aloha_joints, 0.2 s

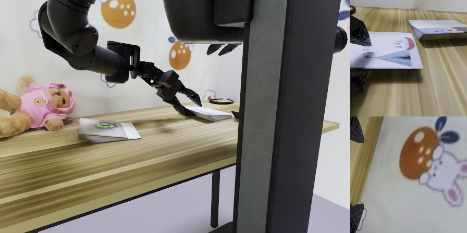R joints 18 -6 -27 -152 18 70 60, 381 -323 226, 78 25 -57, 29 -96 -3, 92. L joints -31 21 -61 -79 -58 -49 -30, 257 -144 29, -21 -75 -62, -1 64 -77, 36. Camera -481 440 240, 81 -53 -24, -55 -83 0
[-0.547, 0.371, -1.057, -1.380, -1.004, -0.860, -0.526, 0.39, 0.315, -0.108, -0.468, -2.661, 0.308, 1.219, 1.050, 1.00]

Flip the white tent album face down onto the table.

[-0.545, 0.371, -1.058, -1.380, -1.007, -0.859, -0.525, 0.00, 0.315, -0.108, -0.468, -2.661, 0.308, 1.219, 1.050, 1.00]
